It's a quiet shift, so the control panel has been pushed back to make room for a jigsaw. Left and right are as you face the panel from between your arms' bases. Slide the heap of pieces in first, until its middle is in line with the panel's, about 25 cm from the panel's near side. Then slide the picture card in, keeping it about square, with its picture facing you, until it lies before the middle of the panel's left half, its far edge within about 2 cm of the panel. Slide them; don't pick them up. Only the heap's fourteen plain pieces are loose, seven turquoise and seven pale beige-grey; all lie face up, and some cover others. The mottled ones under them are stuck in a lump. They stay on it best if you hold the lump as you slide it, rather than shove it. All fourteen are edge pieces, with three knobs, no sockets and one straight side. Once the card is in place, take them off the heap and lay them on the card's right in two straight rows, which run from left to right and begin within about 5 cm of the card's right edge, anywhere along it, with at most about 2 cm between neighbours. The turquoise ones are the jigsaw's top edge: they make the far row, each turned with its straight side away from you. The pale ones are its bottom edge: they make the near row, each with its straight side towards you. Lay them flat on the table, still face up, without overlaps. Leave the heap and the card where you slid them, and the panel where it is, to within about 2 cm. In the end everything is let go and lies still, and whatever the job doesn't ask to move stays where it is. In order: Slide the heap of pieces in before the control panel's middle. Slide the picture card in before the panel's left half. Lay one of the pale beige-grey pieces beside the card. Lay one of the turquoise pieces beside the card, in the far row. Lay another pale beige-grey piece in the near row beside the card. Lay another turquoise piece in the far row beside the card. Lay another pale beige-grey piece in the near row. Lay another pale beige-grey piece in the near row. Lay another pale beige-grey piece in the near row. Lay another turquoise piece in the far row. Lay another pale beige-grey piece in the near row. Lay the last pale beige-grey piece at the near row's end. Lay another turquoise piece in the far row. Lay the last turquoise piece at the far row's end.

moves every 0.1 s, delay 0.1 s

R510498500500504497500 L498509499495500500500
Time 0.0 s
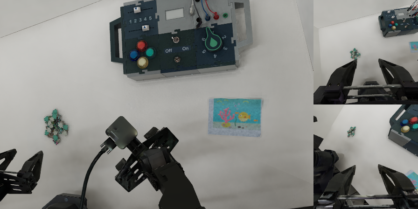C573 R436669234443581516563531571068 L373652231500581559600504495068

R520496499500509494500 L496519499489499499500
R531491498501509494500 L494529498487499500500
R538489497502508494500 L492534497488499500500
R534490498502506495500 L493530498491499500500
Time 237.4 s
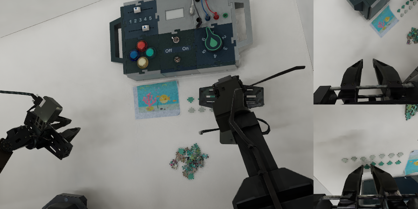C573 R492709266497600502400497500020 L385682247522595524579498438030

R505513505500495499500
R505513505500496499500
R504510504
R504507503
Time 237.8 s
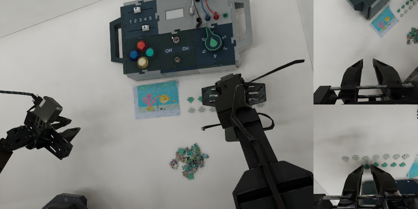C573 R492712267499600502400499494020 L385682247522595524579498438030

R503505502
R503504502
R504505503
R503504502
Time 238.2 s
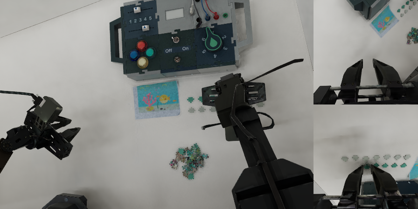C573 R493713267499600502400499494020 L385682247522595524579498438030

R502503501
R500502500
R501502501500500500514
R500501500500500501507
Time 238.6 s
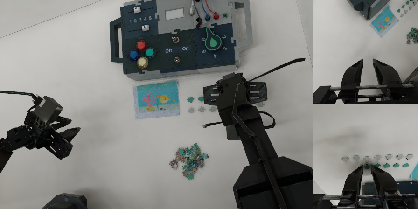C573 R493713268499600502400499494024 L385682247522595524579498438030

hold
hold
R501501499
hold
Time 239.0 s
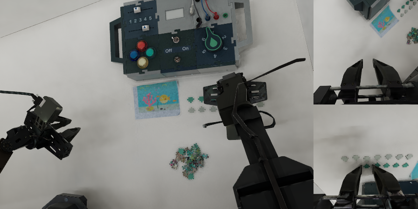C573 R493714268498600502400498494027 L385682247522595524578498438030

hold
R501499500
R500497500
R500494499
R500490500
R500490501
R500491501
R499493502
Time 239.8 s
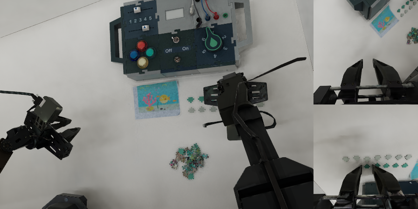C573 R493713267498600500400498494027 L385682247522595524578498438030

R499494502
R499494502
R500494502
R499496502
R500497501
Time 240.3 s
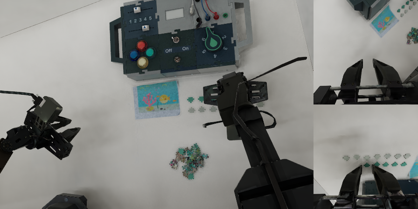C573 R493711268498600501400498494027 L385682247522595524578498438030

hold
hold
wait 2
R498493498
R496486495500502500500
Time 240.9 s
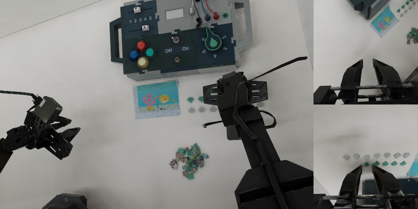C573 R493711268498600502400498494027 L385682247522595524578498438030

R486486484499509500500
R475492474498515500500
R476497477498511500500
R475500475498510500500
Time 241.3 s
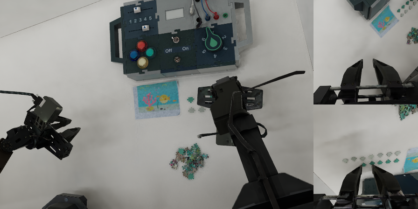C573 R488706262498600501400498509027 L385682247522595524578498438030

R474501472498514500500
R475501474498512500500
R473502472498512500500
R472502470498514500500
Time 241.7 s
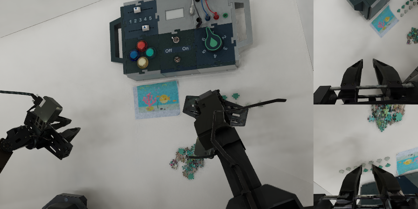C573 R480706255497600499403497526027 L385682247522595524578498438030

R475502473498512500500
R473502472498512499500
R473502471498515499500
R475502473498512500500
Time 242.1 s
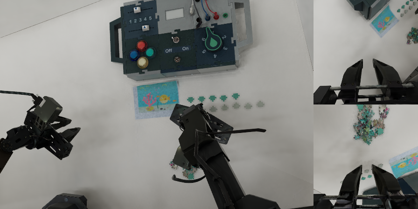C573 R471706246497600498410498544027 L385682247522595524578498438030

R474502471498512500500
R475502472498513500500
R475501473498512499500
R479503477498511499500
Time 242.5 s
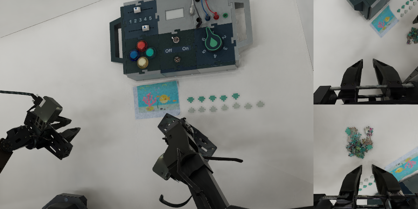C573 R462706237496600496419499558027 L385682247522595524578498438030

R484505480498510499500
R486505483499509500500
R488506485499507499500
R490507487499506499500
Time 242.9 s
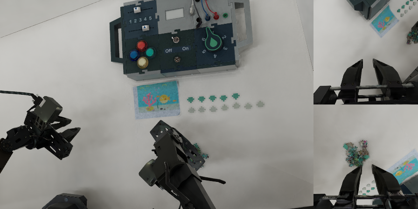C573 R457706233496600496426500567027 L385682247522595524578498438030

R495507489498503499500
R496509492498503499500
R496511493498504499500
R496513493499505499500
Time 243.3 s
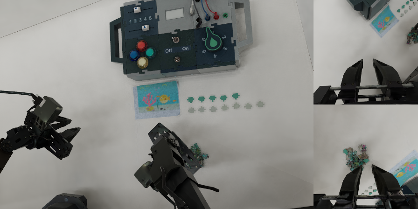C573 R456707230496600495430501572027 L385682247522595524578498438030

R495513494499505499500
R496511494499503499500
R497509495
R498506496
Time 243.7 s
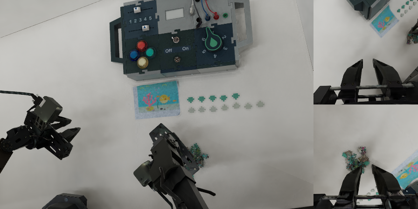C573 R455710230496600495434501575027 L385682247522595524578498438030

R498505496
R498505496
R498504496
R498502499
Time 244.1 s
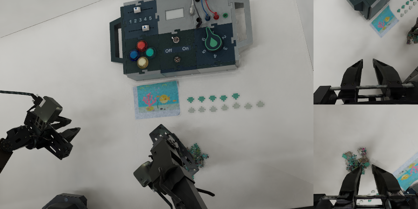C573 R455711229496600494434502575027 L385682247522595524578498438030

R499501500
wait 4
R499501500
R499502500
R498503501
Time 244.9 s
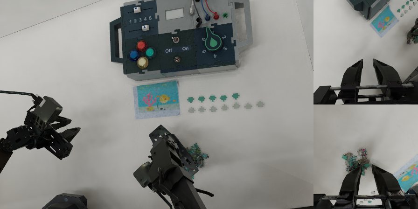C573 R454711229497600494434502575027 L385682247522595524578498438030

R499503500
R500503500
R500503499
hold
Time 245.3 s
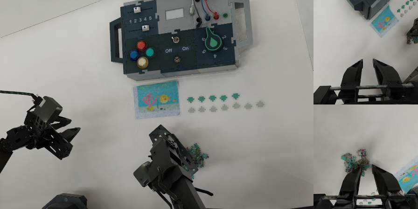C573 R454712229496600494434502575027 L385682247522595524578498438030

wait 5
R500501500
hold
hold
hold
R501500500500500500488
R501500500500500500488
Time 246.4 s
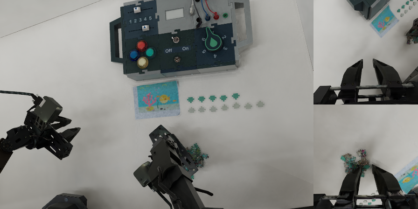C573 R454713229496600494434502575023 L385682247522595524578498438030

R501500500500500500493
R500500500500500501495
R500500501500500501495
R500500500500500500495
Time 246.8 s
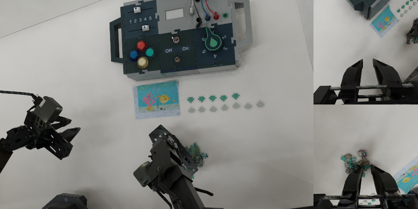C573 R454713229496600494434502575020 L385682247522595524578498438030

R502499500500500500505
R502497501
R501495500
R501493500
R502494501
R501495500
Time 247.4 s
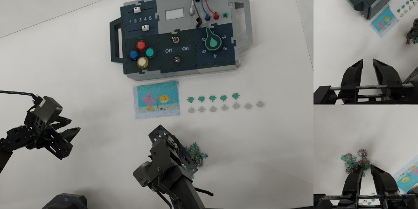C573 R454712229496600494434501575020 L385682247522595524578498438030

R502496500
R502497500
R502497500
R502497500
R501497501
hold
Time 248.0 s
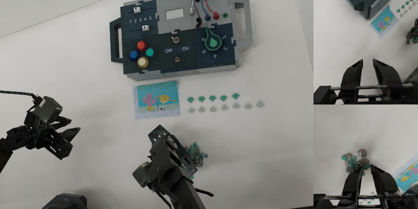C573 R454711229495600494434501575020 L385682247522595524578498438030

hold
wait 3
R500494500
R501490500
R500491501499523498500
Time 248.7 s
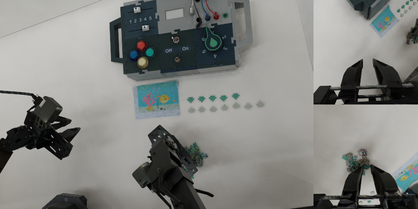C573 R454709229496600494433501575020 L385682247522595524578498438030

R500496500498547496500
R499498501498560496500
R498499502498562496500
R498499502498561496500
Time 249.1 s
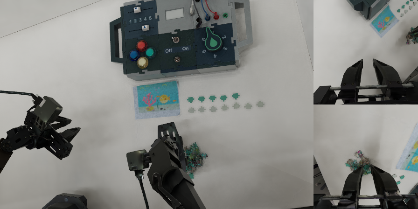C573 R455708228497600493496507600020 L385682247522595524578498438030

R498499503499562496500
R504497510500546497500
R512496515501531498500
R521496523502522499500
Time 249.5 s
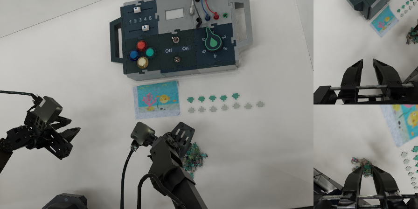C573 R457708231497600493555507583020 L385682247522595524578498438030

R527498527502519499500
R524500524501514499500
R524501524501513499500
R526501525501514499500
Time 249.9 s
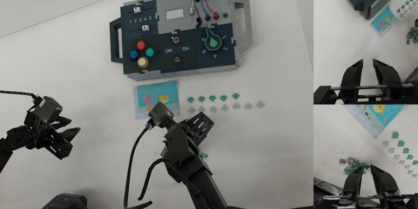C573 R466708239498600495571505570020 L385682247522595524578498438030

R526500526501514499500
R529501527501515499500
R528500529502515499500
R525500529502514499500
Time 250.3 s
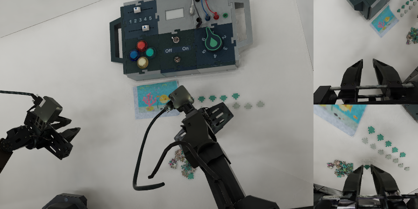C573 R476708246499600495581504558020 L385682247522595524578498438030

R525501531502514499500
R527502531502515499500
R526503529502515499500
R528503529502515499500
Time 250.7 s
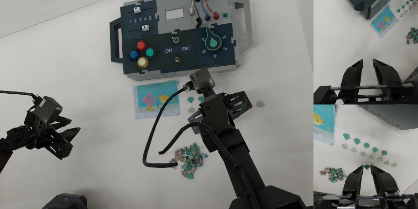C573 R486707255499600497591502542020 L385682247522595524578498438030

R528504530502515499500
R525503528501514499500
R522506525501515499500
R518508521501515499500
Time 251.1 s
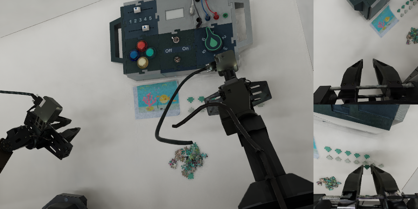C573 R496708264500600499597500525020 L385682247522595524578498438030

R514509518502513499500
R509507513502508499500
R504510510502505499500
R501512508501505500500
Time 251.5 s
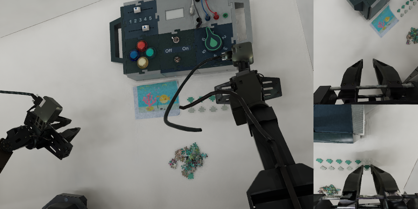C573 R501710268501600499600499510020 L385682247522595524578498438030

R501511507501505500500
R500508506
R499505506
R499504505
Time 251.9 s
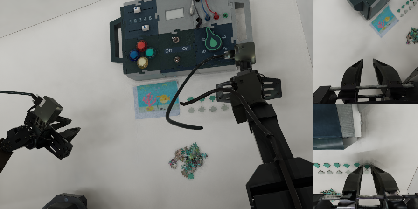C573 R502713268502600499600499506020 L385682247522595524578498438030

R499503505
R499503505
R499504505
R499503505
R500503504
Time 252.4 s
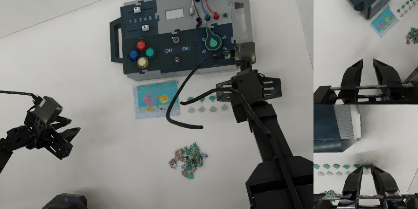C573 R502713269502600500600499506020 L385682247522595524578498438030

R499502504501500500514
R499502503501500500507
R499502503
R499502503
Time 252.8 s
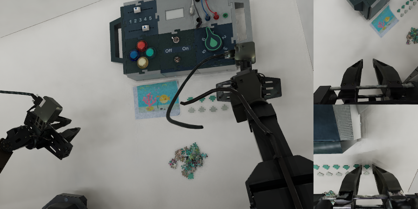C573 R502714269502600500600498506028 L385682247522595524578498438030

R499500503
hold
hold
R500499500
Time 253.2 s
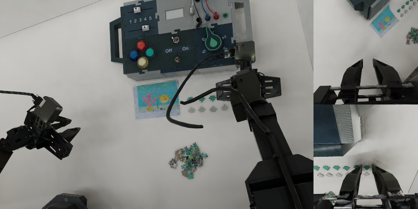C573 R501714270502600501600498506028 L385682247522595524579498438030

R501498499
R500493500
R500489500
R500490501
R499491502
R499493502
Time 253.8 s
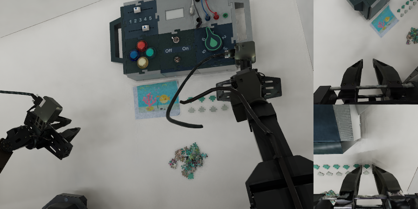C573 R502713269502600499600498506028 L385682247522595524578498438030

R499493502
R499493503
R500495502
R499497500
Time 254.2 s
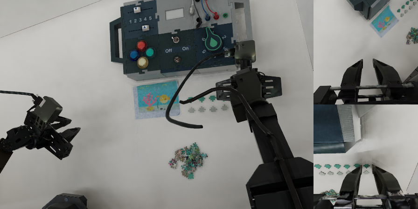C573 R502712270502600500600498506028 L385682247522595524579498438030

hold
hold
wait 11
R498493497500501500495
R496486493500501501495
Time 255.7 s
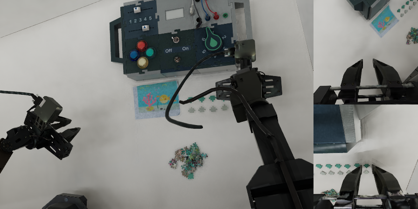C573 R502710270502600501600498505026 L385682247522595524578498438030

R487487481499506502509
R480492470499511504511
R482498473499509503507
R482501472499508503500
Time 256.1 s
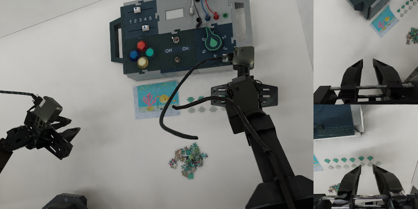C573 R496706263498600501600502496034 L385682247522595524578498438030

R481502469499510503500
R479502467499510504500
R477502465498510504489
R477504463498510503489
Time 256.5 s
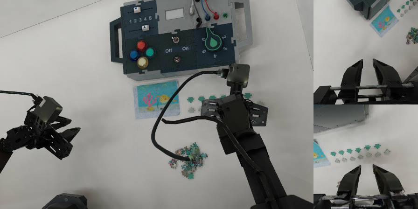C573 R489706253494600501598507484030 L385682247522595524578498438030

R479504465498510503493
R479504464498510503500
R479504463497510503500
R479503464497509503500
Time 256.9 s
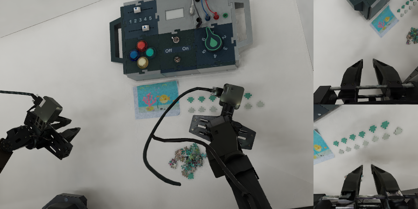C573 R481706241489599501595511471023 L385682247522595524578498438030

R480504463497510503500
R480505463497510503500
R481505464497509503500
R481505463497510503500
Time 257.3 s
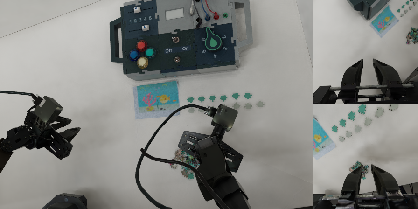C573 R474706231484599501591515461023 L385682247522595524578498438030

R482505463497511502500
R483505465497509502500
R490505476497505501500
R494507480497506501500
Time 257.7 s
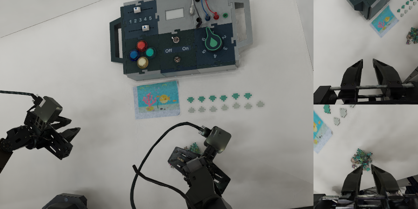C573 R466706219479598501585518450023 L385682247522595524578498438030

R495508482497508501500
R494509482497507501500
R496509484497506500500
R498510485497505499500
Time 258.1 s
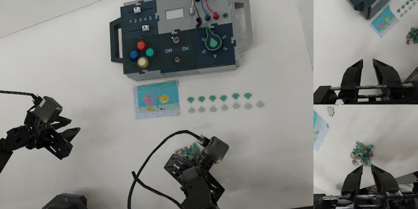C573 R462706215476597502579521442023 L385682247522595524578498438030

R502510488497503498500
R504512491497502498500
R505515492497503498500
R505517492497503498500
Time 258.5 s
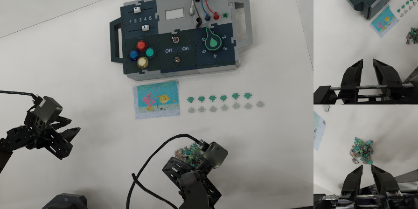C573 R461707213474597501576521439023 L385682247522595524578498438030

R505517492497503498500
R505515492497503498500
R506512493497502498500
R507510493497501497500
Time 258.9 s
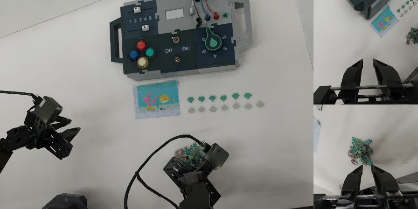C573 R460709213473596501574522436023 L385682247522595524578498438030

R507509494498500497500
R508509494498500497500
R507509494498500497500
R506507495
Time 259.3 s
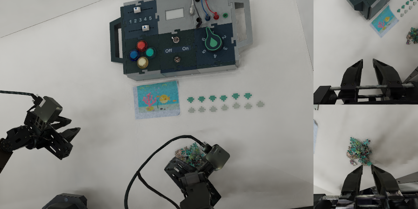C573 R461710212474597501574520436023 L385682247522595524578498438030

R503504498
R502502499
hold
hold
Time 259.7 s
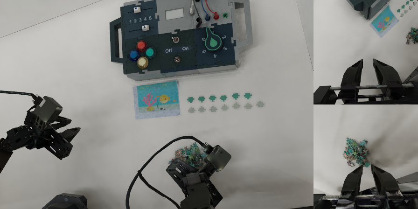C573 R462712211475597500574519436023 L385682247522595524578498438030

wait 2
R500501500
R500503500500499500500
R500504500
R499504500
R499503501
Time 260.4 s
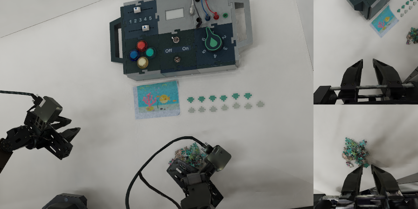C573 R462713211476597499575518437023 L385682247522595524578498438030

R499502501
hold
R499501501
hold
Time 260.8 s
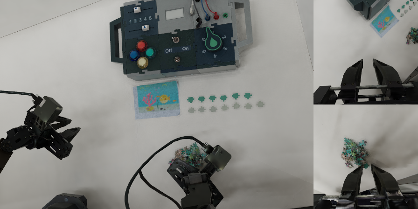C573 R462713211476597499575518437023 L385682247522595524578498438030

hold
hold
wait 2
R500502501
hold
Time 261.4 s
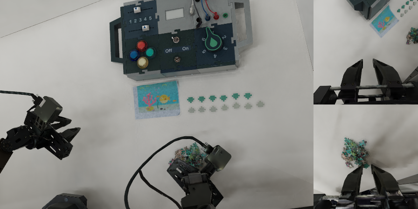C573 R462713211475597499575519437023 L385682247522595524578498438030

R500502501
R500502501
R500502500
R501502500500500500487
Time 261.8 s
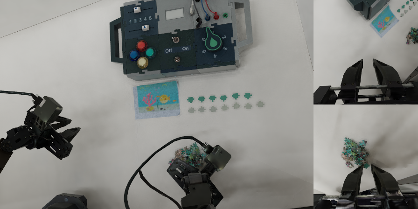C573 R462713211475597499575519437023 L385682247522595524578498438030

R501502500500500500487
R500502501500501500493
R501502501500501499495
R501501501500500499495
